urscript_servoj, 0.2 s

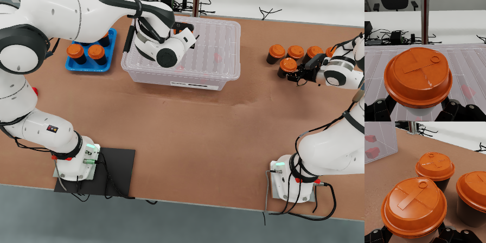R joints -5 25 -13 -133 100 128 -150, 559 -553 60, 55 58 -60, 72 -69 0, 71. L joints -13 16 -40 -118 92 138 -113, 528 58 269, 81 -9 -58, -10 -99 1, 72. Camera -202 -2 1038, 37 2 -93, 9 -100 1
servoj([-0.0824, 0.4363, -0.2227, -2.3262, 1.7414, 2.2426, -2.6182]) # right
rq_move(52) # right
servoj([-0.2195, 0.2865, -0.6955, -2.0612, 1.6063, 2.4118, -1.9677]) # left
rq_move(51) # left

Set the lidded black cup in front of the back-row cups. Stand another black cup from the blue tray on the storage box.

servoj([-0.0988, 0.5046, -0.2153, -2.2699, 1.7815, 2.2046, -2.6500]) # right
rq_move(163) # right
servoj([-0.2719, 0.4816, -0.6862, -1.8588, 1.7335, 2.4774, -1.8510]) # left
rq_move(162) # left
